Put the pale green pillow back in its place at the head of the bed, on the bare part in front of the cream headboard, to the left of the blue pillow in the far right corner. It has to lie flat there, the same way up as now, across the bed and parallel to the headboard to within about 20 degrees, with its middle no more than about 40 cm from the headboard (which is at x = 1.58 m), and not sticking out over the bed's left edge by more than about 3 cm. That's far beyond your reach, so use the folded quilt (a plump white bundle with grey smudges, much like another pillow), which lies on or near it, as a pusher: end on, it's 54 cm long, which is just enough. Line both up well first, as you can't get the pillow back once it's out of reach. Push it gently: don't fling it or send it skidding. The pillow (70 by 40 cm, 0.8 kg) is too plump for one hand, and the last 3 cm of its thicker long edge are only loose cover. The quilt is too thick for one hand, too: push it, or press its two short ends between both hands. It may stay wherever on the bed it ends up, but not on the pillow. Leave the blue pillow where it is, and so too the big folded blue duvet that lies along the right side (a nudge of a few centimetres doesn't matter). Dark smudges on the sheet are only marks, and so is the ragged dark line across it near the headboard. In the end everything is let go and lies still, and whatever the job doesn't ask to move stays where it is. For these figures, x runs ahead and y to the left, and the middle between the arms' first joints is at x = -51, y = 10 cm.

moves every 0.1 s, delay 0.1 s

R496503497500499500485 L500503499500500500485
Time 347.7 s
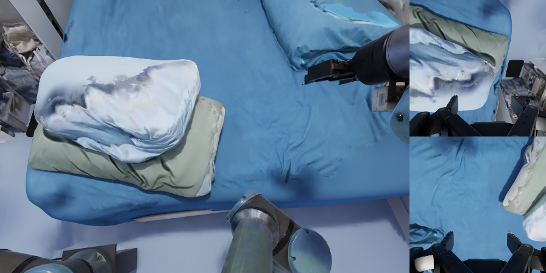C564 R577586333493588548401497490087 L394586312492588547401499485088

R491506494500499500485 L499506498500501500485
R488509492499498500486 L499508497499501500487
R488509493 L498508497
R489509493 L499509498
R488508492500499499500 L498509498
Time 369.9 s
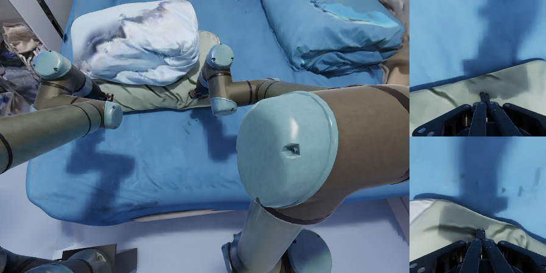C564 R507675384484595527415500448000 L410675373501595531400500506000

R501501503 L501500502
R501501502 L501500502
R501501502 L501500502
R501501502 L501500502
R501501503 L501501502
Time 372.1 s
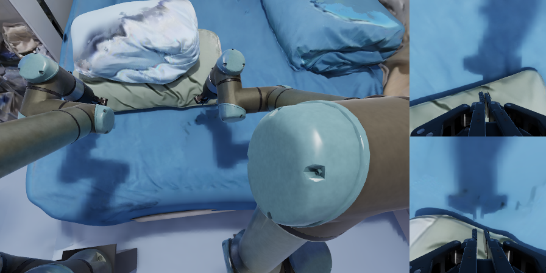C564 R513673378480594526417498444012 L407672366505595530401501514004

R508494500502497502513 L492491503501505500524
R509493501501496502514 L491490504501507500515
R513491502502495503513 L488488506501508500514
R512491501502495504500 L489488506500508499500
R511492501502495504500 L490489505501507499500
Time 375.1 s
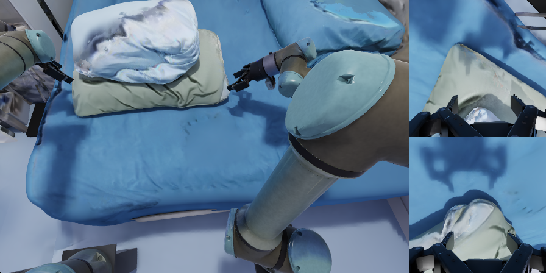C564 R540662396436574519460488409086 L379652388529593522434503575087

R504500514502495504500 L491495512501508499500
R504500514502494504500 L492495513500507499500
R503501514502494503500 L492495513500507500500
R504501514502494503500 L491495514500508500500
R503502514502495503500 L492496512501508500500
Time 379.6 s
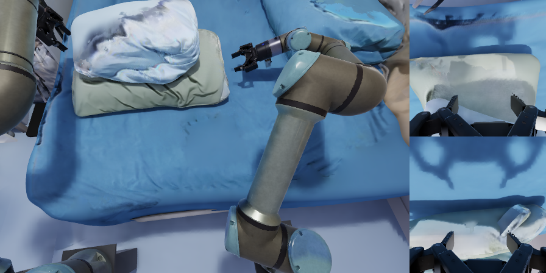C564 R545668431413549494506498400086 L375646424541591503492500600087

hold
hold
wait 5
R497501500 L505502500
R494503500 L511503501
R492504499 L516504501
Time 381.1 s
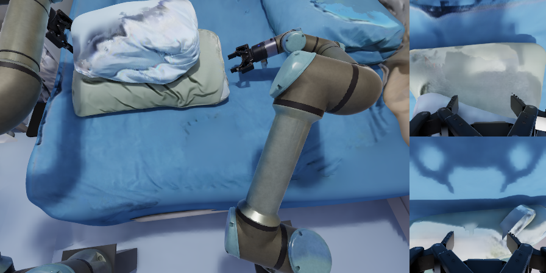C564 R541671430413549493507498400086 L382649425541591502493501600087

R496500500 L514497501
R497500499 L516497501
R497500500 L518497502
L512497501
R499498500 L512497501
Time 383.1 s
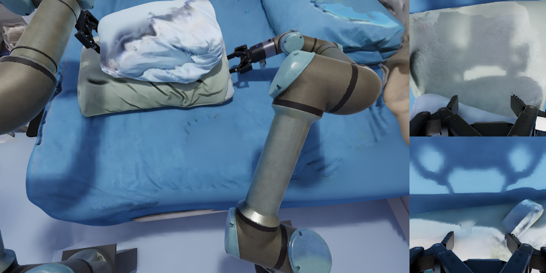C564 R539671430413549493507498400086 L408649427541591502493501600087

L512498501
L514498501
L518497501
L518497501
L517497501
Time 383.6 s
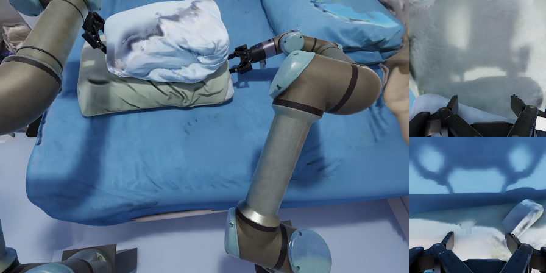C564 R539671430413549493507498400086 L414649427541591502493501600087

L517498502
L516498501
L512498501
L511498500
L511498501
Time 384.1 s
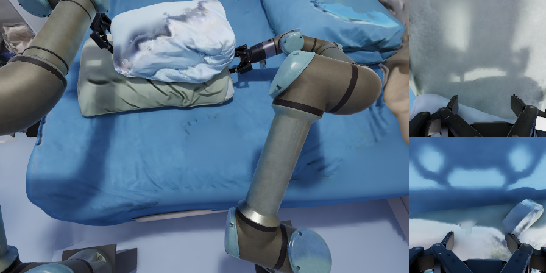C564 R539671430413549493507498400086 L420649428541591502493501600087

L512498501
L510498501
L509498500
L508497500
L508497500
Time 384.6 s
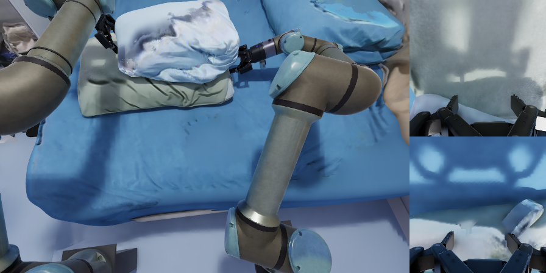C564 R539671430413549493507498400086 L424649428541591502493501600087

L507497501
L507497501
L506498501
L505498501
L505498500
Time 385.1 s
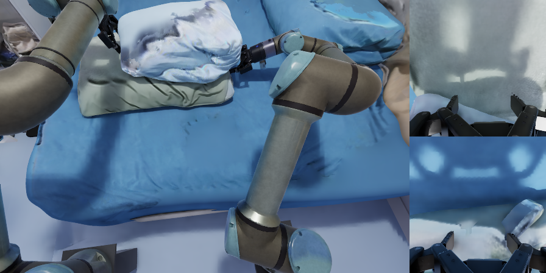C564 R539671430413549493507498400086 L427649428541591502493501600087

L505498500
L505498500
L504498500
L504498500
L504498500
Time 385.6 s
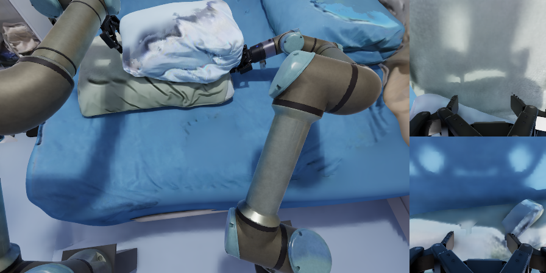C564 R539671430413549493507498400086 L429649428541591502493501600087

L504498500
L503498500
L503498500
L504497501
L504497501
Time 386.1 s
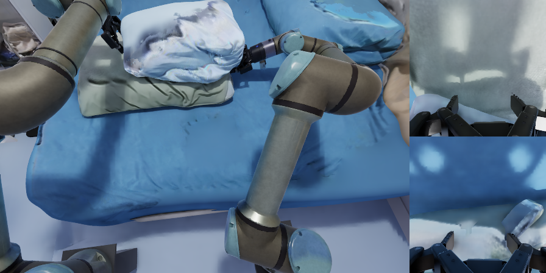C564 R539671430413549493507498400086 L430649428541591502493501600087

L504497501
L504499500
L503499500
L502499500
hold
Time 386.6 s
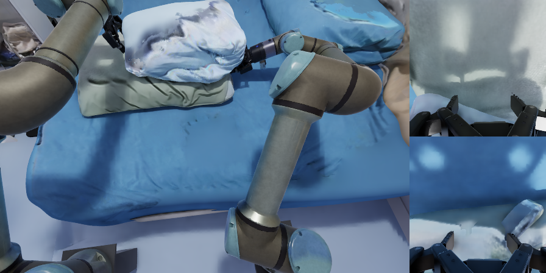C564 R539671430413549493507498400086 L431649429541591502493501600087

hold
hold
hold
hold
hold
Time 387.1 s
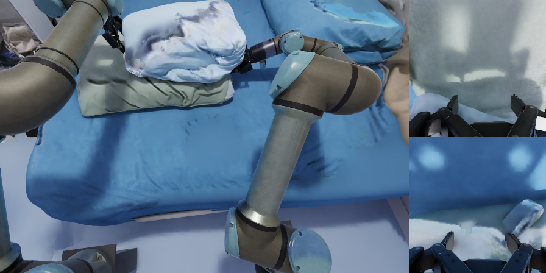C564 R539671430413549493507498400086 L431649429541591502493501600087

hold
hold
hold
hold
R500499501 L500501500501501493500
R500499502 L500503501503502486500
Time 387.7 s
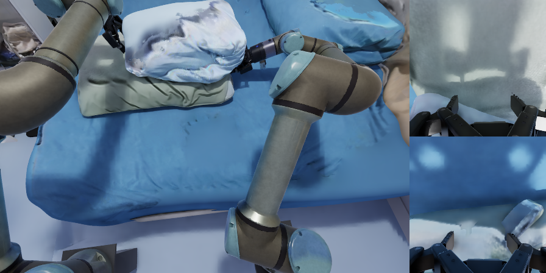C564 R539671430413549493507498400086 L431649429542591503493500600087

R500498502 L499504501503502480500
R500499502 L498507501503502481500
R500499501 L498507501503502481500
R500499502 L498507501503502481500
R500499501499501500500 L498507501503502481500
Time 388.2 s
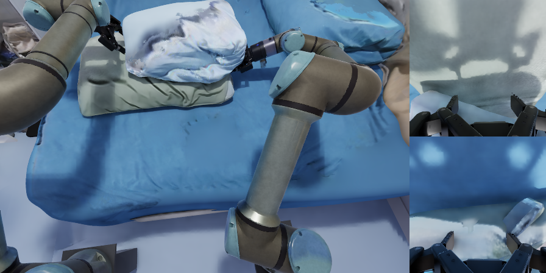C564 R540670431413549493507498400086 L432649429566575505496496600087

R501498502 L498507500503502481500
R501498502 L499507500503502481500
R501496502 L500506501502502481500
R501495502 L504506501501501487500
R500493501 L508505502501500493500
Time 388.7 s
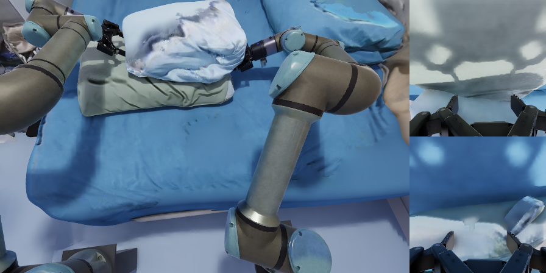C564 R540669432413549493506497400086 L432650429586551506498493600087

R501490502 L512505501
R501489501 L514503501
R501489502 L514504501
R500489501 L513502501
R500487502 L514500501
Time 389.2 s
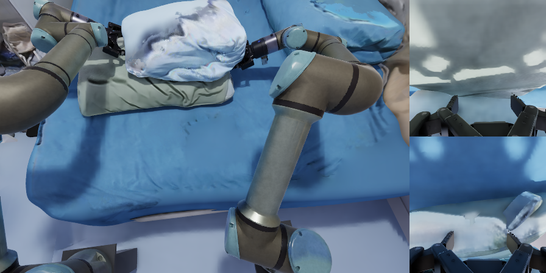C564 R540666432413549493506497400086 L438652430587548506497492600087

R500485501 L513498501
R500484501 L509492501
R500483501 L504488501
R500483501 L501486500
R500482501 L501485501
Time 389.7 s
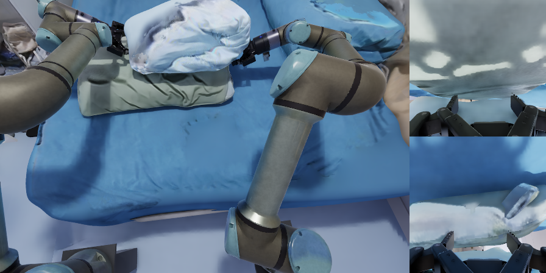C564 R540660432413549493506497400086 L442650430587548506497493600087

R499483500 L501485500
R499482501 L501485501
R499483501 L501485500
R499482501 L501485501
R499482500 L501485500
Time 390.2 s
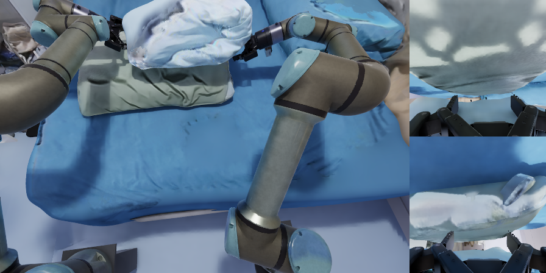C564 R540654432413549493506497400086 L442644430587548506497493600087

R499482500 L501485501
R499488500 L501490500
R499493501 L501495500
R499497501
R499497501
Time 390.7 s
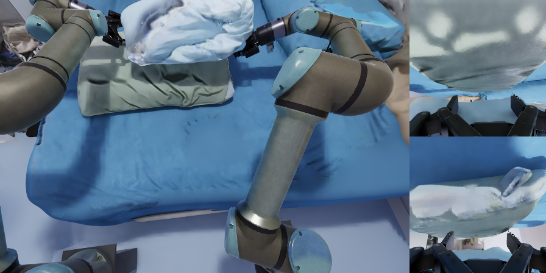C564 R540649432413549493506497400086 L442640430587548506497493600087

R499498500
R499498500
R499498500
R499498500
R499498500
R499498500
R499498500
R499498500
R499498500
R499498500
R498498494 L500498495
R497498488 L499498489
R496498484501501501500 L498498485501501500500
R496498485 L497499485
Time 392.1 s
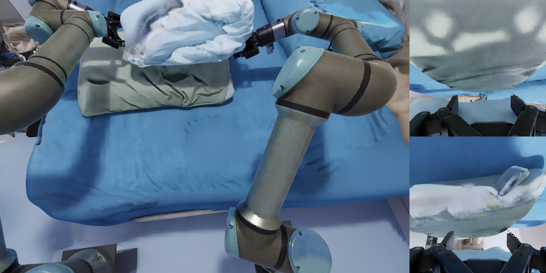C564 R540649429413549493506497400086 L441640428587548506497493600087

R496497486 L497499487
R496497486502500500500 L497499486502500500500
R496497485 L497499486
R496497485 L497499485
R496497485 L497498486
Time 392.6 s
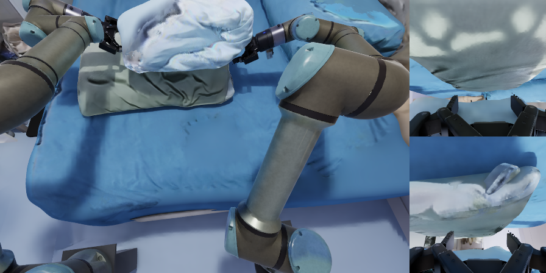C564 R538649422413548495505498400086 L440640421587548506498491600087

R497498486501501500500 L497498486501501500500
R497498485 L497498486
R496498485502501500500 L497499486
R496497485 L497499485501500500500
R496497485 L497499485
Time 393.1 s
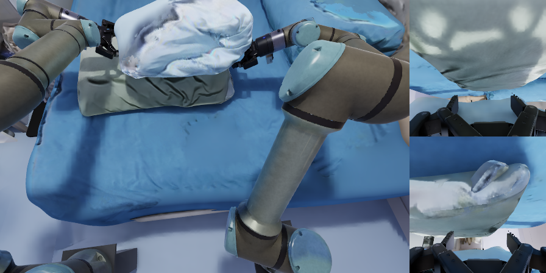C564 R537649415413549496504500400086 L439640414587548506499490599087

R497497486 L497499486
R496498485502500500500 L497499486502500500500
R496498485 L497499486
R496498484 L497498485
R496498485 L497498485
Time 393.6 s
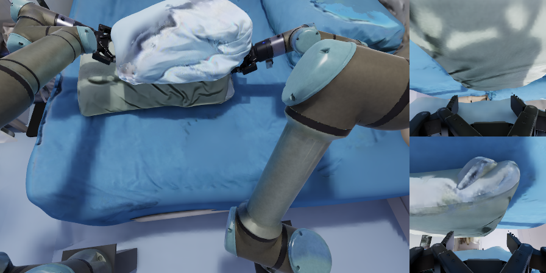C564 R535649408413549497504501400086 L437640408587548507499488599087

R497498486501500500500 L497499486501501500500
R497498486502501500500 L497499486
R497498485 L497499486
R496498484 L497499485501500500500
R496498485 L497499486
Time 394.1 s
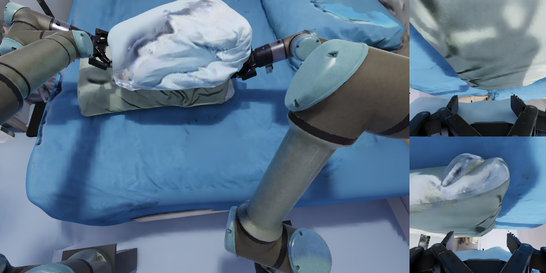C564 R534649401413549499503503400086 L436640401587548507500487599087

R496499486501500501500 L497499487
R496499486 L497499486501500500500
R496498485502500500500 L497499486
R497498485 L497499485502501500500
R497498484 L497499485
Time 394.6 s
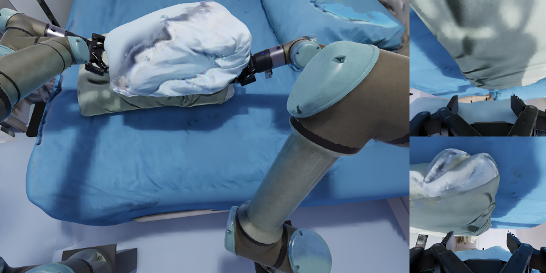C564 R532649394413549499503504400086 L435640394587548507500486599087

R497499486501500500500 L497499486
R496498485 L497499486
R496499485 L497499487
R496498484501501501500 L497500485
R497499484 L497499485
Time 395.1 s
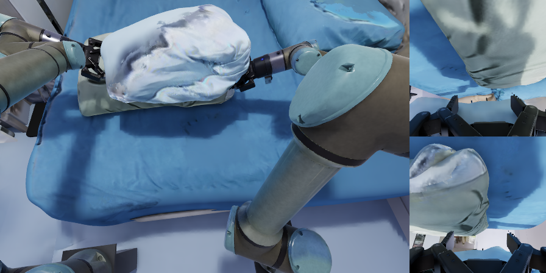C564 R531649387413549500503505400086 L433640388587548507500485599087

R497498486 L497499486
R497499486 L497499487
R497499485 L497500487
R496499484 L496500485
R496499484 L496499485501501500500
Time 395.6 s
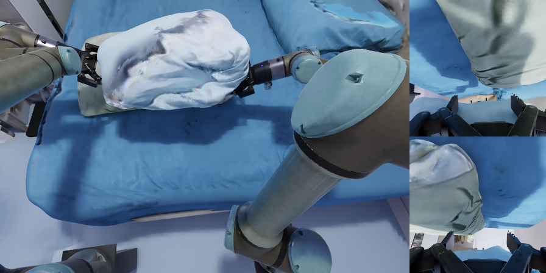C564 R529649380412548501502505400086 L432640381587548507500485599087

R497499486 L497499486
R497499485 L497499487
R497499485 L497500486
R496499484 L496500485
R497499484 L497500485
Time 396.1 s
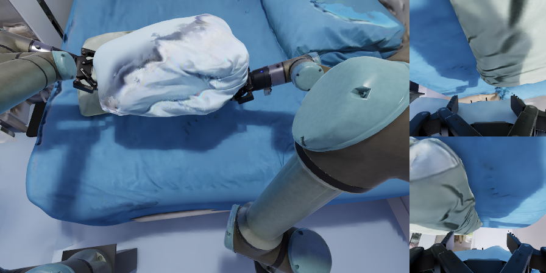C564 R528649373412548501502505400086 L430639374588548507501484599087

R497499485500501500500 L497500487
R497499485 L497500486
R497499485 L496500486
R496499485 L496499485
R497499485 L496499485
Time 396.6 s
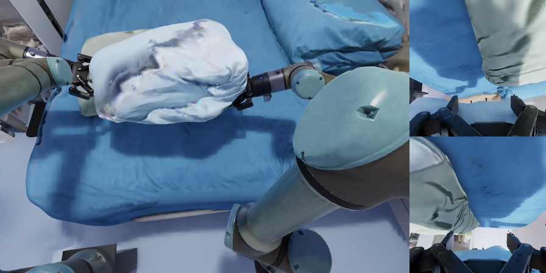C564 R527649366412548501501505400086 L429639368588548507501484599087

R497499486 L497499486
R497499485 L497500486
R496499484 L497500486
R496499484 L496500485500501500500
R497499484 L496500485
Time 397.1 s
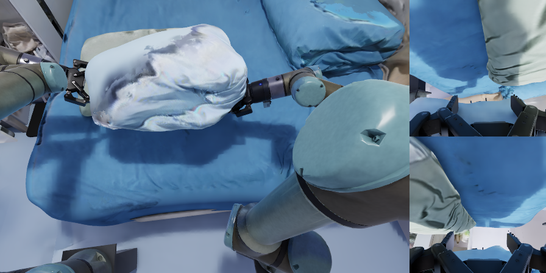C564 R525648359412548501501505400086 L428639361588548507501484599087

R497500485501501500500 L497500487
R497500485 L497500486
R497500485 L497500486
R497499485 L496500485
R496499484 L497500485
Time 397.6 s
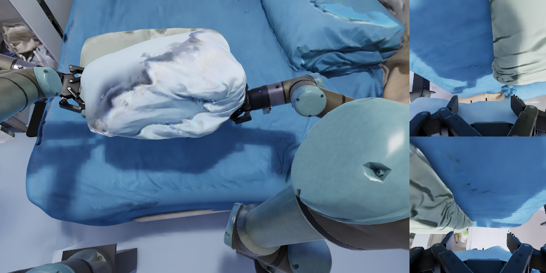C564 R524648352413548503500506400086 L426639355588548506502484599087

R496499485 L497499486
R497499485 L497500486
R497500485 L496500486
R497500484 L496500485500501500500
R496500483500501500500 L496500485
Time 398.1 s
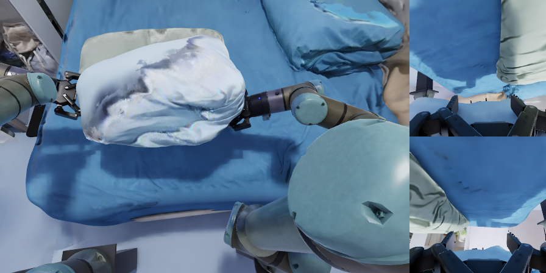C564 R522648345412548503500506400086 L425639348588548506502484599087

R497499485 L497500487
R497499485 L497500486
R497499485 L497499486
R496500483 L496500485
R496500484 L496500485
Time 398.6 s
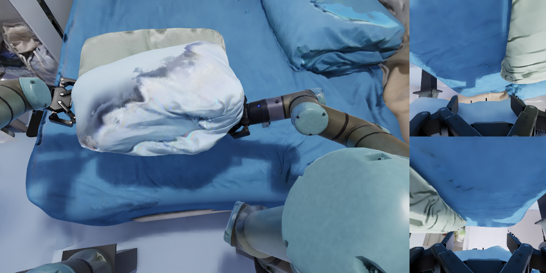C564 R521648338413548503499506400086 L423639341588548505503484599087

R497500485 L497500486
R497500485 L497500486
R497500485 L497500486
R497500484 L496500485500501500500
R497500484 L496500485
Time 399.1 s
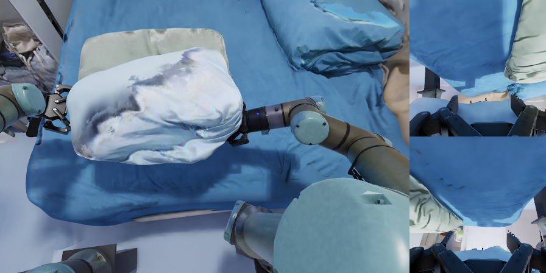C564 R519648331413548503499506400086 L422639335588548505503484599087

R497500485 L497500486
R497500485500501500500 L497501486
R497500485 L497501486
R496500484 L496501485
R496501484 L497501485
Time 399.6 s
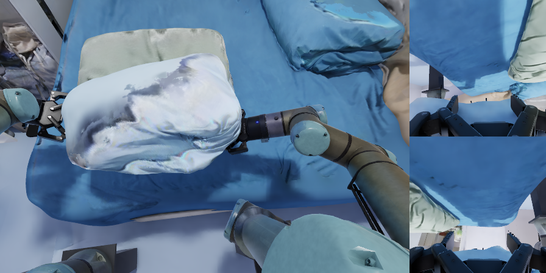C564 R518648324413549504499506400086 L420640328588548504504484599087

R497501485 L497501486
R497502485 L497502486
R497503485 L496503486
R496504484 L496504485500501499500
R497504484 L497504486
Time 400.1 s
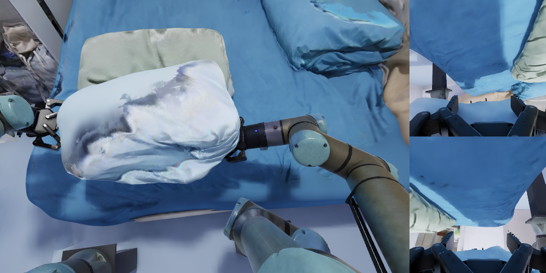C564 R516649317413549504499506400086 L419640322588548504504484599087

R497503486 L497504487
R498506488 L498507488
R497510489500501500500 L497510489
R498513489 L498512490
R498512489 L497512491
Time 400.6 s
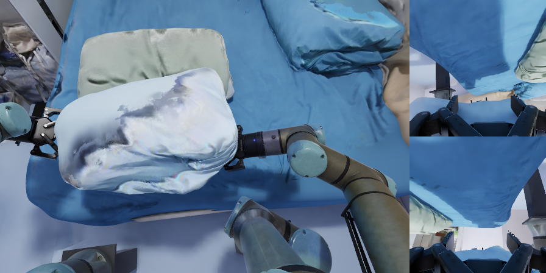C564 R515652311413549505498506400086 L418643316588547504505483598087

R498510491 L498512492
R498512494 L498513494
R499514496 L499515496
R500517497 L499517498
R499516497 L499517498
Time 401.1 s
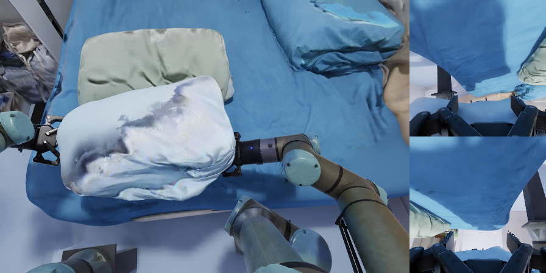C564 R515658308413549505498506400086 L417649313588547504505483598087

R499515498 L499516498
R499515499 L500516498
R500516499 L500516499
R500516499 L500517500
R499516499 L500517500
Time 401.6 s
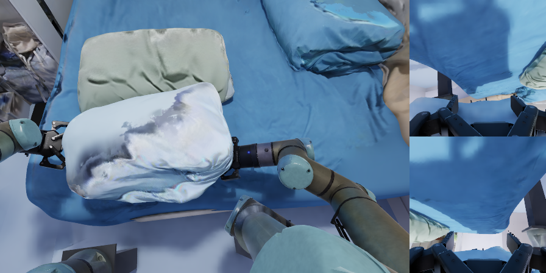C564 R514665308413549505498506400086 L417656313588547504505483598087

R499515499 L500516500
R499515499 L500516500
R499514500 L500515500
R500514500 L500515499
R499512500 L500513499
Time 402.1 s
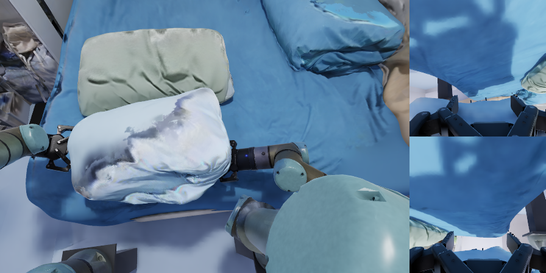C564 R514672308413549505498506400086 L417663313588547504505483598087

R499510499 L500512500
R499510499 L500511500
R499508499 L500509500
R499508500 L500509499
R499507500 L500508500
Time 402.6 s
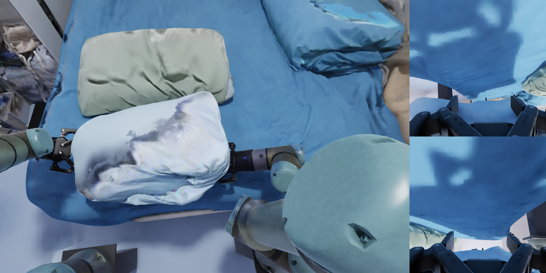C564 R514677308413549505498506400086 L417668313588547504505483598087

R499507499 L500508499
R499505499 L500507500
R499504499 L500505499
R500504500 L500505500
R499504500 L500504500
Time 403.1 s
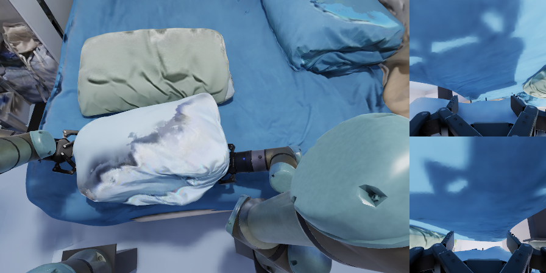C564 R514680308413549505498506400086 L417670313588547504505483598087

R499504500 L500505500
R499503499 L500505499
R499503499 L500505499
R499503499 L500504500
R500503500 L500503500
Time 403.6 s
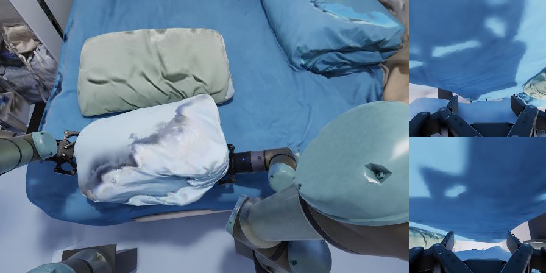C564 R514681308413549505498506400086 L417672313588547504505483598087

R499502499 L500503500
R500502500 L500503500
R499503500 L500504500
R499503500 L500504499
R499503499 L500504499
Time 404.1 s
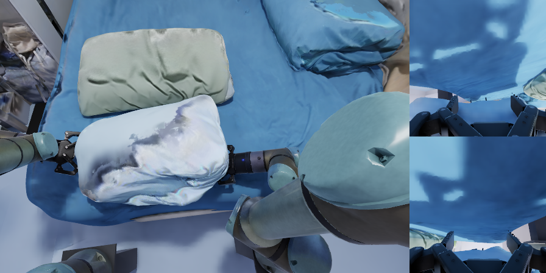C564 R514682308413549505498506400086 L417673313588547504505483598087

R499502499 L500504499
R499502499 L500504500
R500502500 L500504500
R500502500 L500503500
L500502499
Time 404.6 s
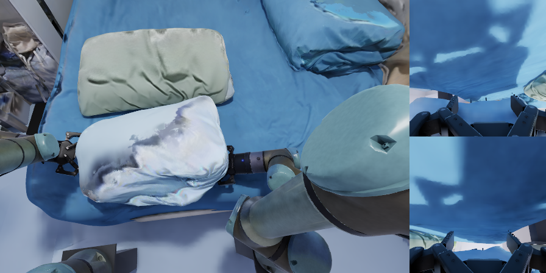C564 R514683308413549505498506400086 L417674313588547504505483598087

hold
hold
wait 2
R500501499 L500505500498499501500
R501501499 L499508500496497501500
L499511500495496502500
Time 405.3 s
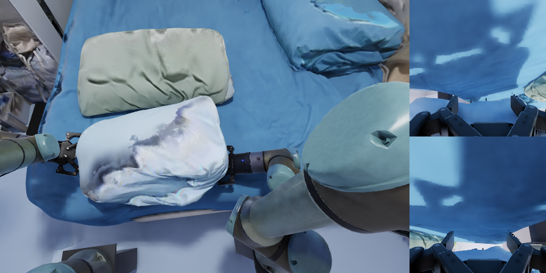C564 R515684308413549505498506400086 L417675313588548504504484599087

R501501500 L499511499495496501500
R501501500 L499511499495496501500
R502501500 L499511499495496501500
R503500500 L497511500495495501500
R504500500 L496511500495495501500
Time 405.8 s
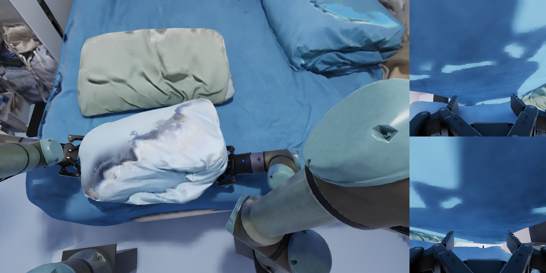C564 R515684308413549505498506400086 L416680313586550506498492600087

R508500501 L493508499496497501500
R511500501 L490505498
R513500502 L487502498
R513500502 L486501499
R514500502 L485501499
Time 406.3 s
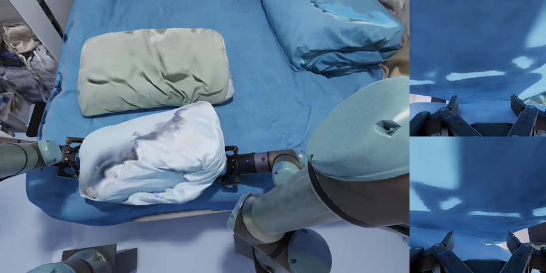C564 R519684308413549505498506400086 L412682312585552507495495600087

R514500502 L485501499
R515500502 L485501499
R514500502 L486501498
R514500502 L486501498
R514500502 L486501498
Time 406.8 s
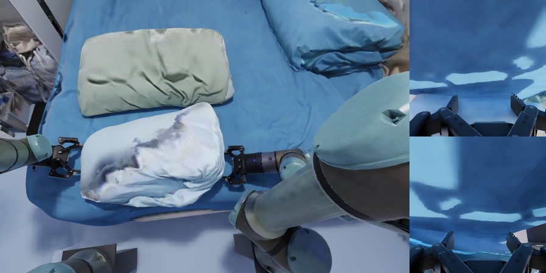C564 R525684308413549505498506400086 L406682312585552507495495600087

R514498504 L487500500
R513498504 L489499501
R511497505 L491499502
R510498504 L492499502
R509497504 L492499502
